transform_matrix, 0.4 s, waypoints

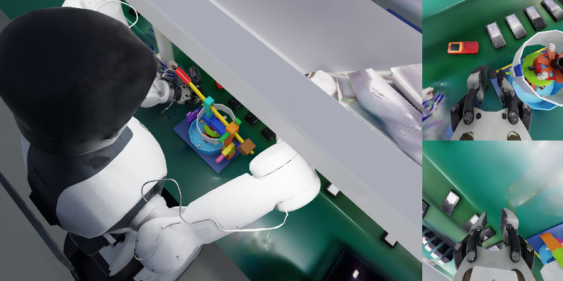R 413 -358 127, -14 -36 -92, -73 67 -15, 30. L 422 119 116, 72 -34 -61, -44 -90 -2, 19. Camera 54 -318 1131, 24 25 -94, 71 -70 0
right matrix: -0.669 -0.730 -0.136 0.413 -0.653 0.666 -0.360 -0.358 0.354 -0.152 -0.923 0.127; gripper: 0.030
left matrix: 0.540 -0.441 0.717 0.422 -0.280 -0.897 -0.341 0.119 0.794 -0.017 -0.608 0.116; gripper: 0.019

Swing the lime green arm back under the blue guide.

right matrix: -0.670 -0.730 -0.136 0.413 -0.653 0.666 -0.360 -0.358 0.353 -0.152 -0.923 0.127
left matrix: 0.580 -0.293 0.760 0.382 -0.191 -0.956 -0.222 0.126 0.791 -0.017 -0.611 0.117; gripper: 0.000
